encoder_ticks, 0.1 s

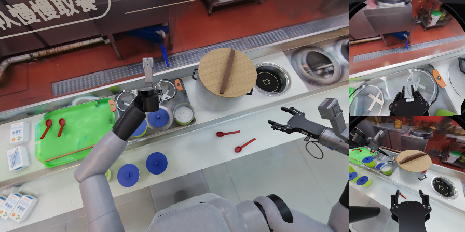R joints -64 46 106 -122 47 59 71, 262 -433 264, 76 30 -57, 38 -92 3, 70. L joints -79 10 74 -69 -124 44 64, 608 -27 88, 55 -15 -82, -25 -97 1, 22. Camera 187 4 845, 32 -11 -94, -31 -95 0
1325,2567,3248,665,2581,2717,2853,70,1147,2166,2891,1258,638,2549,2780,22

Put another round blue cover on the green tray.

1325,2567,3248,665,2581,2717,2853,70,1128,2175,2912,1248,622,2539,2779,22
